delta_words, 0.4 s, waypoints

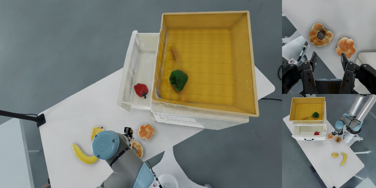R -174 712 -3, 0 100 -1, 13 1 99, 57. Camera 890, -16 93 32, 99 17 0

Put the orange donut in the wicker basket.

R left 20 down 111 near 65 ccw 5 close 1
